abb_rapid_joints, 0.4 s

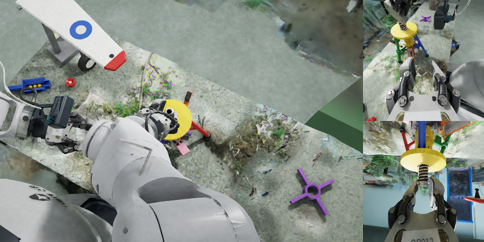R joints -123 95 129 -122 -64 -35 24, 416 -46 215, 65 -1 -76, -3 100 -4, 26. L joints 106 -26 -70 -133 47 -23 -10, 285 81 184, 34 -88 -34, -93 -36 0, 38. Camera 176 -213 956, 30 17 -94, 48 -88 0
T_ROB_R: MoveAbsJ [-123.4,94.8,129.3,-121.8,-64.4,-34.7,23.9], vmax, fine, tool0;
T_ROB_R: g_MoveTo 26.2;
T_ROB_L: MoveAbsJ [106.2,-26.5,-69.9,-132.7,46.9,-23.5,-10.3], vmax, fine, tool0;
T_ROB_L: g_MoveTo 37.8;

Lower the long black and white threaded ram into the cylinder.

T_ROB_R: MoveAbsJ [-124.5,95.3,128.9,-121.7,-64.2,-34.0,25.4], vmax, fine, tool0;
T_ROB_R: g_MoveTo 24.2;
T_ROB_L: g_MoveTo 38.0;
